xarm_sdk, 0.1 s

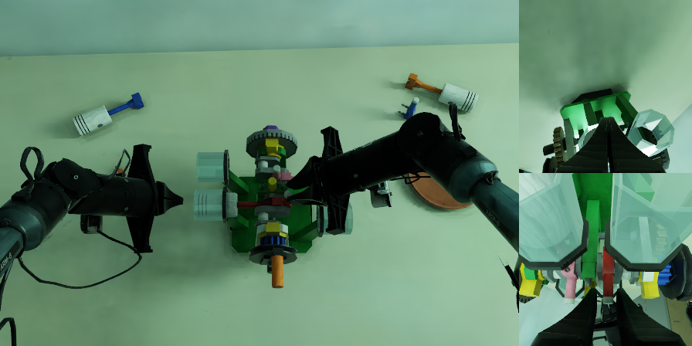R 323 -44 164, 2 71 -70, -100 3 0, 19. L 330 158 121, 27 -50 -82, 95 2 30, 0. Camera 18 12 855, 44 0 -90, -2 -100 -1
right.set_servo_cartesian([322.7, -44.2, 163.6, -179.8, 45.4, -91.6])
right.set_gripper_position(163)
left.set_servo_cartesian([329.5, 158.0, 120.7, 159.9, 29.0, 81.3])
left.set_gripper_position(0)

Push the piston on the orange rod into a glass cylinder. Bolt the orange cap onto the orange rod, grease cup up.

right.set_servo_cartesian([329.6, -66.3, 179.9, -179.3, 44.7, -91.8])
right.set_gripper_position(161)
left.set_servo_cartesian([340.3, 187.9, 111.4, 162.6, 31.7, 88.3])
